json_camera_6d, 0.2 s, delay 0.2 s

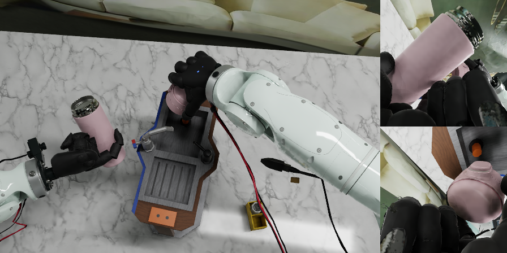R -4 -74 884, -41 51 76, 35 85 -39, 59, tips -9 -99 197, 8 -171 189, -10 -138 116, 11 -132 107, 20 -121 92. L -205 8 905, 22 -52 83, 93 -16 -34, 59, tips -19 116 197, -14 190 201, -10 135 108, 3 134 100, 19 124 93. Camera 1122, 0 -34 -94
{"right": {"position": [-0.004, -0.074, 0.884], "rotation": [0.846, -0.105, 0.522, 0.346, 0.854, -0.388], "gripper": 0.059, "thumb": [-0.009, -0.099, 0.197], "index": [0.008, -0.171, 0.189], "middle": [-0.010, -0.138, 0.116], "ring": [0.011, -0.132, 0.107], "little": [0.020, -0.121, 0.092]}, "left": {"position": [-0.205, 0.008, 0.905], "rotation": [-0.308, -0.842, -0.443, 0.926, -0.158, -0.343], "gripper": 0.059, "thumb": [-0.019, 0.116, 0.197], "index": [-0.014, 0.190, 0.201], "middle": [-0.010, 0.135, 0.108], "ring": [0.003, 0.134, 0.100], "little": [0.019, 0.124, 0.093]}}

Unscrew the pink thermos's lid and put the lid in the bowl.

{"right": {"position": [0.010, -0.029, 0.894], "rotation": [0.862, 0.114, 0.494, 0.150, 0.873, -0.464], "gripper": 0.017, "thumb": [-0.009, -0.100, 0.197], "index": [0.008, -0.171, 0.189], "middle": [-0.010, -0.138, 0.116], "ring": [0.010, -0.132, 0.107], "little": [0.020, -0.121, 0.092]}, "left": {"position": [-0.203, 0.023, 0.873], "rotation": [-0.402, -0.901, -0.164, 0.858, -0.307, -0.412], "gripper": 0.016, "thumb": [-0.019, 0.116, 0.197], "index": [-0.014, 0.190, 0.201], "middle": [-0.010, 0.135, 0.108], "ring": [0.003, 0.134, 0.100], "little": [0.019, 0.124, 0.092]}}
